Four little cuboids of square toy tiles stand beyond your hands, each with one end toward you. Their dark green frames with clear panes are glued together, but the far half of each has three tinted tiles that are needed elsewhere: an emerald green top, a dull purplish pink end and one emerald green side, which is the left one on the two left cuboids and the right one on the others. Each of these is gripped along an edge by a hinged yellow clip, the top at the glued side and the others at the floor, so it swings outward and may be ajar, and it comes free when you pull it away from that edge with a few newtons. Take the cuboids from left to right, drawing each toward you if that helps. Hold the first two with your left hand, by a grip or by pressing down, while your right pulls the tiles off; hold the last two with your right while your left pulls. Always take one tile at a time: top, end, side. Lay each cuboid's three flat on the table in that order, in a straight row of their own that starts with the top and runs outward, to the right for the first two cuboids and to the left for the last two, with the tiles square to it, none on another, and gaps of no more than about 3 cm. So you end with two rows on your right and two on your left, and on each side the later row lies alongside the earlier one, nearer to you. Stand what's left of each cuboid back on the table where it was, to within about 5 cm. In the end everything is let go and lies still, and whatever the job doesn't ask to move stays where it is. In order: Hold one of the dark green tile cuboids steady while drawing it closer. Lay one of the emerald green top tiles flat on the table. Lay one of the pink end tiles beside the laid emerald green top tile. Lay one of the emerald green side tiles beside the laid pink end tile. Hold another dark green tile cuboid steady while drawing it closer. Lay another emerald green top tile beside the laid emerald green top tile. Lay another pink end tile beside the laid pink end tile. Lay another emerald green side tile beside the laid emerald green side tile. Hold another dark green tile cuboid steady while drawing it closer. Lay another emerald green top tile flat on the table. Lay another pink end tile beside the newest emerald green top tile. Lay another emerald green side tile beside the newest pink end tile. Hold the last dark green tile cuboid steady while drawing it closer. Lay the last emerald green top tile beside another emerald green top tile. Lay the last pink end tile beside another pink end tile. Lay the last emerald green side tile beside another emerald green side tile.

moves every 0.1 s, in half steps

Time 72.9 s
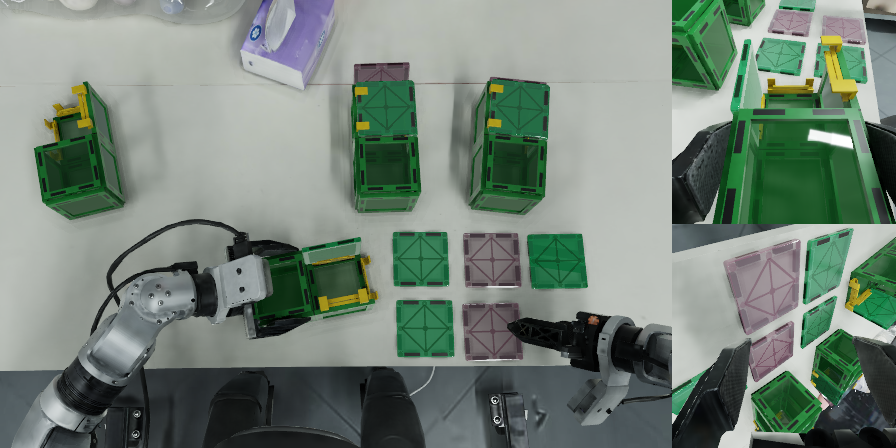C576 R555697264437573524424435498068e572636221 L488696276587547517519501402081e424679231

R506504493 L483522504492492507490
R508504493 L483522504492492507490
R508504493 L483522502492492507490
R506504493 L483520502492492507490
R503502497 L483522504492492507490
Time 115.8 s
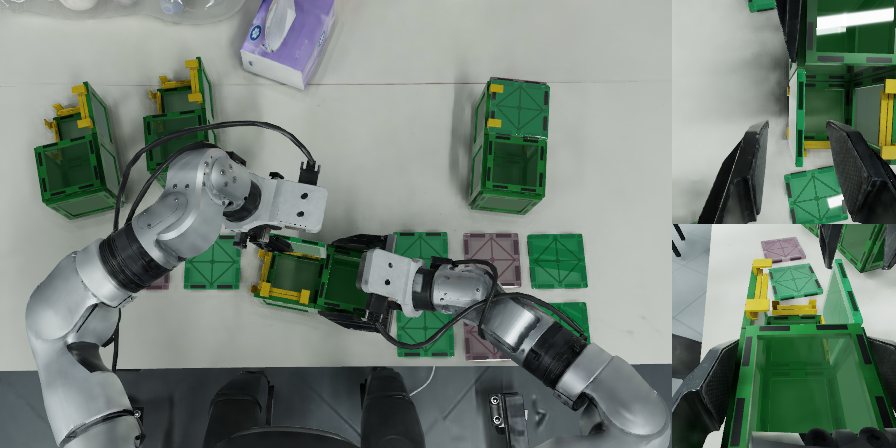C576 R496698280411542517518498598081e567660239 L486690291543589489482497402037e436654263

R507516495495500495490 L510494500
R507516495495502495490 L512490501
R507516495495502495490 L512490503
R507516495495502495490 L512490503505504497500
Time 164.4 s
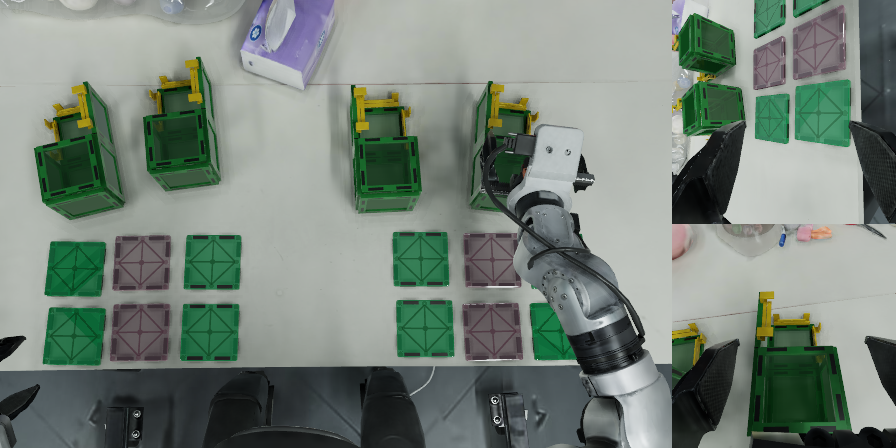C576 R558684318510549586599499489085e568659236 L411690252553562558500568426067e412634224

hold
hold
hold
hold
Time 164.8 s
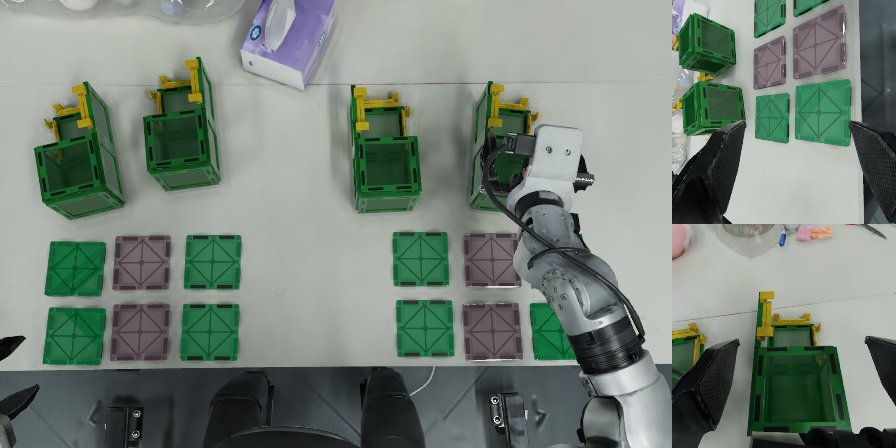C576 R558684318510549586599499489085e568659236 L411690252553562558500568426067e412634224

hold
hold
hold
hold
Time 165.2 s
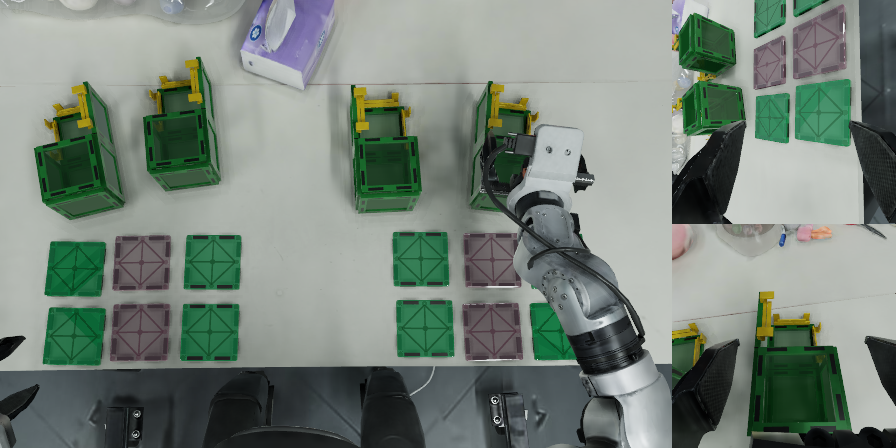C576 R558684318510549586599499489085e568659236 L411690252553562558500568426067e412634224

done
